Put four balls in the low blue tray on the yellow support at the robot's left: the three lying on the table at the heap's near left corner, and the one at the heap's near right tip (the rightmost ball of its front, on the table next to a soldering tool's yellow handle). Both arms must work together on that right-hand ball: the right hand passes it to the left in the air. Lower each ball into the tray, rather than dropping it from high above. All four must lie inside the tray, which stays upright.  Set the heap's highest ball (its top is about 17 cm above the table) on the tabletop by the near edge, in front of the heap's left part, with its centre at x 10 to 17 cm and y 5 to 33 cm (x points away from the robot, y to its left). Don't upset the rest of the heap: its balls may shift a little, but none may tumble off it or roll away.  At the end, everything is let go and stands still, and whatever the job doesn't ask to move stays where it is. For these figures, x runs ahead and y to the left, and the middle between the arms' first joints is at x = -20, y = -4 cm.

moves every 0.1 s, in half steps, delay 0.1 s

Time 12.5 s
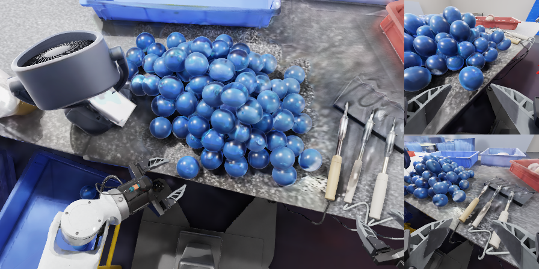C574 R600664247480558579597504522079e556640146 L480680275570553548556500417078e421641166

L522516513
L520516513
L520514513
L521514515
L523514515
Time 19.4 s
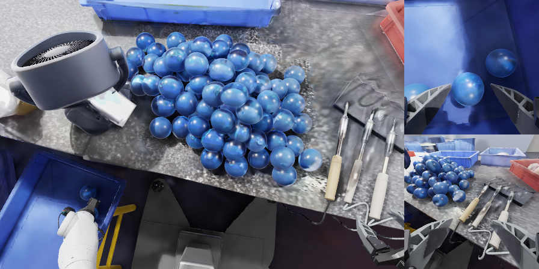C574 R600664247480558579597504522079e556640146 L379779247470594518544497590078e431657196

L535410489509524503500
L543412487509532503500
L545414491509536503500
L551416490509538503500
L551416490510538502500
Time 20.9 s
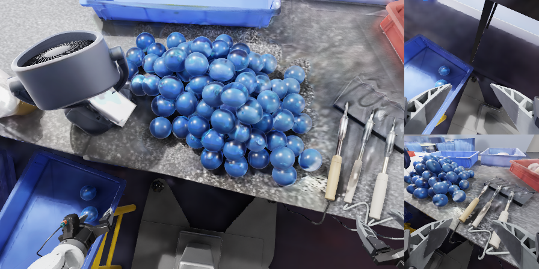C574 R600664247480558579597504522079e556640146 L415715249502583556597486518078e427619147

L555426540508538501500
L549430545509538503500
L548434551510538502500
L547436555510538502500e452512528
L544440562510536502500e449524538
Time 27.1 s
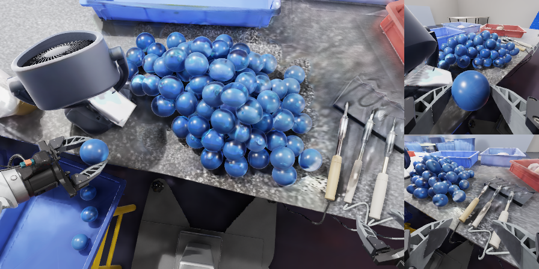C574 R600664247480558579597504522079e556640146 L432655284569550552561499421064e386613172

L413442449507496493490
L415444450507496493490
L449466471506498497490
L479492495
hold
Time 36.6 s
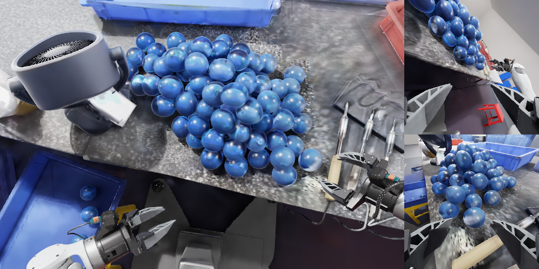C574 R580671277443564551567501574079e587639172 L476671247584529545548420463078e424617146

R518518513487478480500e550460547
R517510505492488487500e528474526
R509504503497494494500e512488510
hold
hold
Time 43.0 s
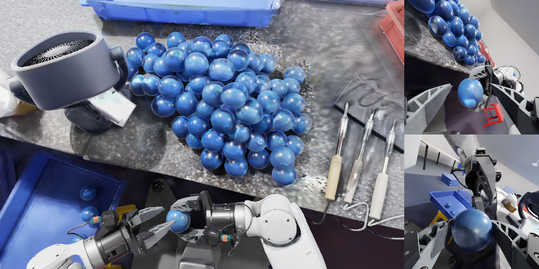C574 R477677244404528497483452586065e567651173 L476671247584529545547420463078e424617146

R464472505e495506517
R470476505e498504516
R476482504
R486488502
R494494501
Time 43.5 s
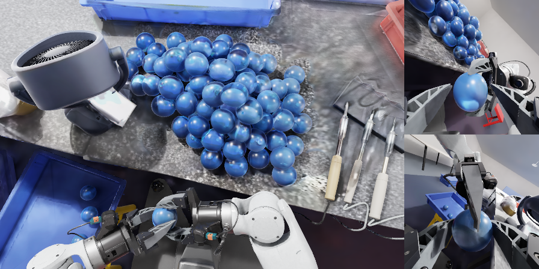C574 R470672246404528497483452586065e564653176 L476671247584529545547420463078e424617146

hold
hold
L500500500498500500472
L500500500500500500472
L500498502500500500483
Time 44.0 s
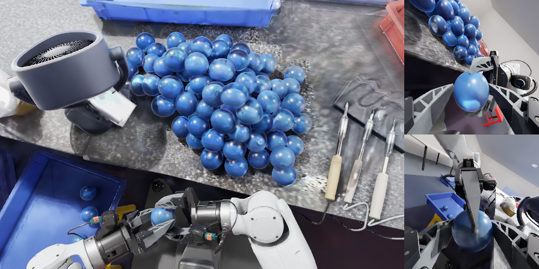C574 R470671246404528497483452586065e564653176 L476671247584530545548420464064e424618146

L500496502500500500490
L500498500500500500490
L500498500500500498490
hold
hold
R502500500500500500515
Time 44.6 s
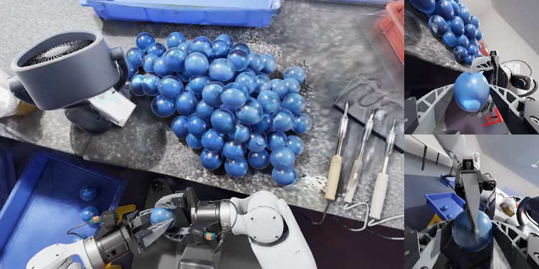C574 R469671246404527497483452586065e564653176 L476671247584530545548420464060e424618146

R502500500500500500515
R502500500500500500511
hold
R530480495
R557460491
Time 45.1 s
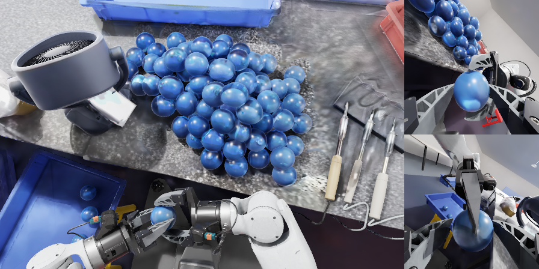C574 R470670246404527496483452586078e565653177 L476671247585529545547419464060e424618146

R559448527499506494500
R546440560495510491500e540492548
R528432587496512490500e529500581
R517438599498514488500
R510436602496514490500
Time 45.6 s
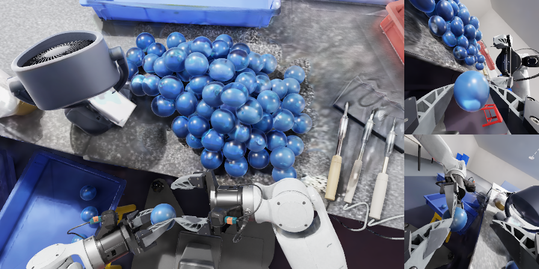C574 R481657257406533502487457590078e573650186 L476671247584529545547419464060e424618146

R508434602496514490500
R508434604496514490500e512480616
R506434602496514490500e518466617
R510438604496514486500
R508436604496514488500
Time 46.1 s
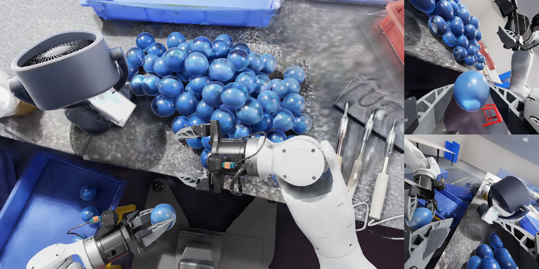C574 R483641282410542511495464593078e574647212 L476671247584529545547419464060e424618146

R508434602496514488500
R507434600494514489500e503434601
R505432598495514491500e504424594
R509438600496516488500
R503460560499508494500
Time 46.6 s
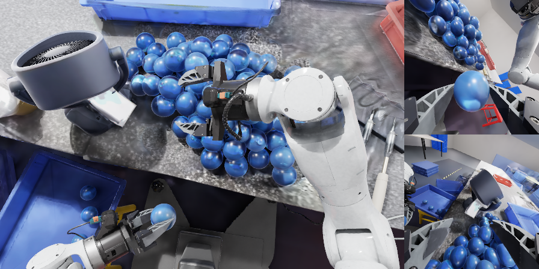C574 R486626307416551520505471595078e573635235 L476671247584529545547419464060e424618146

R499482518
R498500500
hold
hold
L496506503500498502490e502500500
L487522508499496506490e500506502
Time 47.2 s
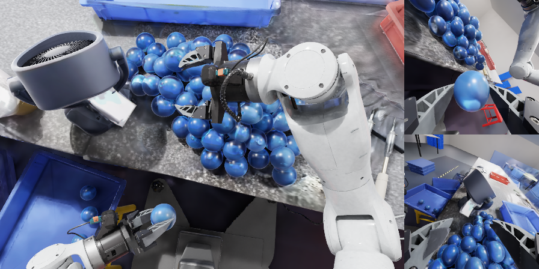C574 R486623312418552522506471595078e571630241 L476671247584529545547420464060e424618147

L470542517497492509490e499514508
L451564524498488512490e498522512
L434584530497484519490e497530517
L417600537493482523490e495536523
L399610542494478525490e492542530
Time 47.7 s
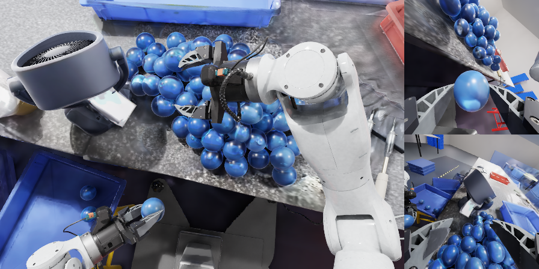C574 R486623312418552521506471595078e571630241 L465687253575541552560425472060e423623149

L381618545492474528490e493546533
L365624543490470528490e494548539
L351624543490468530490e493550544
L338624539491466532490e493550550
L329620532489462532490e494550554
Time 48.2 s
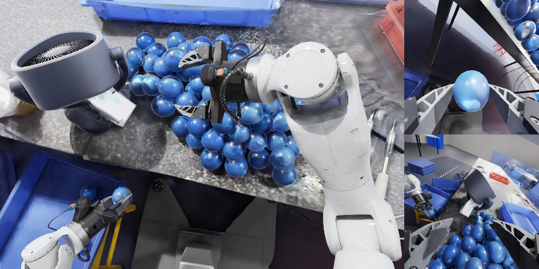C574 R486623312418552521506471595078e571630241 L431718263547562563582442496060e422634159

L323614523486460530490e495550557
L324606511486458528490e494548564
L328600500486456526490e494544566
L338594489486458524490e495540570
L351586478485458521490e495536572
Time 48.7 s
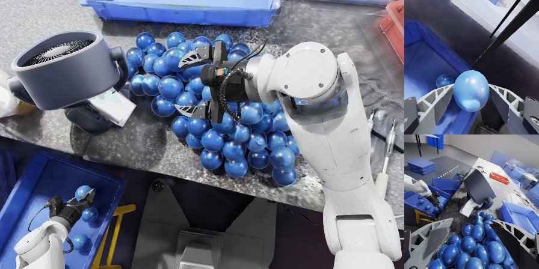C574 R486623312418552521506471595078e571630241 L386746265504577563588468534060e420646174

L368578468484456517490e495532572
L388574459482456515490e497526569
L412570453482460513490e497522569
L434564452483462509490e496518567
L456560448483464505490e498514565
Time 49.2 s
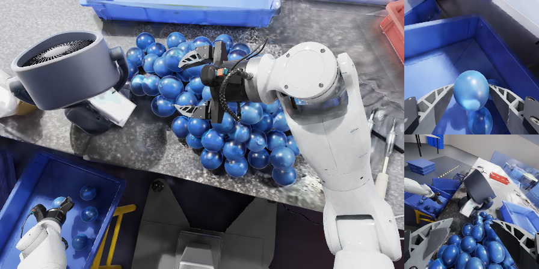C574 R486623312418552521506471595078e571630241 L357766255471585545572488568060e419653191

L474554451484468502490e497510561
L489548457486470502490e496506555
L500542462486474500490e498504551
L511536466486478498490e499502545
L514528474490482498490e500500536
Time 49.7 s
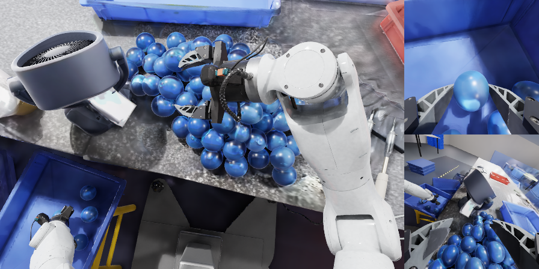C574 R486623312418552521506471595078e571630241 L353779242461589523552501585060e418655206

L515520481492486499490e500500526
L512514486494490499490e499500518
L507508493e500500510
Le501500504
hold
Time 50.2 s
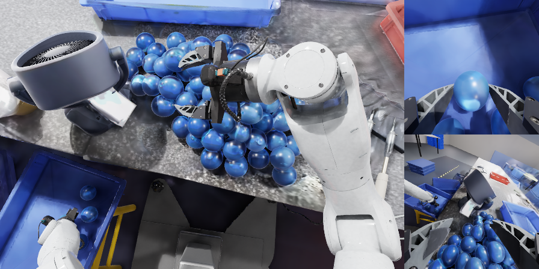C574 R486623312418552521506471595078e571630241 L356783238460591514544505589060e418655212

hold
hold
hold
L500500500500498500519
L500498500500498500519
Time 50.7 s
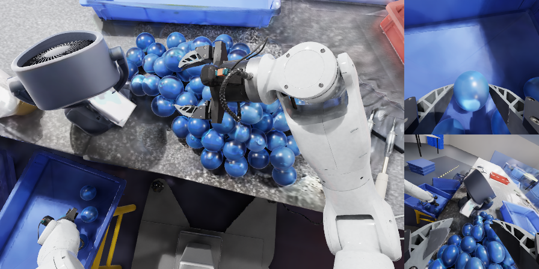C574 R486623312418552521506471595078e571630241 L355783238460591514544505590063e418655211

L500498500500500500513
hold
L511478494
L513472494
L513452492
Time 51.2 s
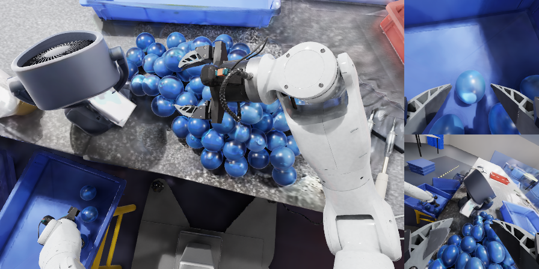C574 R486623312418552521506471595078e571630241 L358781238461591514544505590078e423656206

L521426493
L532408487
L528402488
L526406488
L515442494
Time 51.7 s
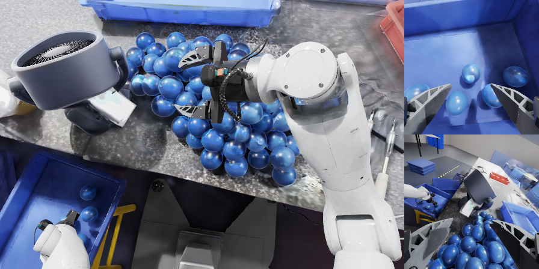C574 R486623312418552521506471595078e571630241 L366763235461591514544505590078e439656187

L500478498
L498494498
hold
hold
hold
